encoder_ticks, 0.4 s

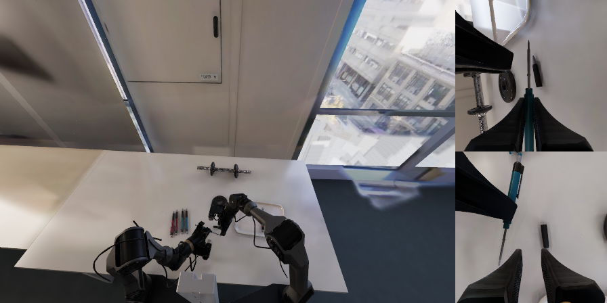R joints 39 111 -74 28 52 -62, 258 8 74, -10 34 -93, 99 -8 -14, 22. L joints -63 97 -14 -32 -48 86, 227 70 62, 71 -43 -56, -54 18 -82, 9. Camera -100 -42 952, 71 4 -71, 6 -100 1
2491,3306,1211,2370,2636,1339,22,1331,3157,1888,1685,1499,3026,9

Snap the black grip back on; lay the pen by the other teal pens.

2516,3350,1163,2321,2593,1322,22,1419,3133,1935,1807,1474,2987,0
